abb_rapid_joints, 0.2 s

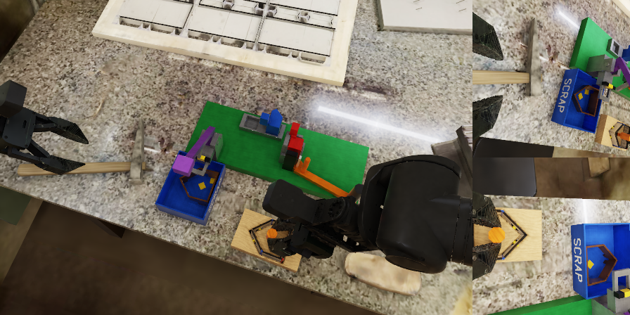R joints 82 -148 -63 -114 -80 39 2, 356 15 62, 4 44 -90, 100 -9 0, 20. L joints -18 82 -36 -76 36 -9 -66, 407 450 95, 20 -60 -77, -95 -30 -2, 48. Camera 168 42 796, 41 12 -90, 27 -96 0
T_ROB_R: MoveAbsJ [81.7,-147.8,-63.5,-114.5,-80.1,39.2,1.9], vmax, fine, tool0;
T_ROB_R: g_MoveTo 19.6;
T_ROB_L: MoveAbsJ [-18.5,82.2,-35.7,-76.3,36.1,-9.2,-66.0], vmax, fine, tool0;
T_ROB_L: g_MoveTo 48.4;

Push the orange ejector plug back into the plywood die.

T_ROB_R: MoveAbsJ [82.3,-147.7,-63.0,-114.2,-79.4,38.8,1.9], vmax, fine, tool0;
T_ROB_R: g_MoveTo 0.0;
T_ROB_L: g_MoveTo 48.9;
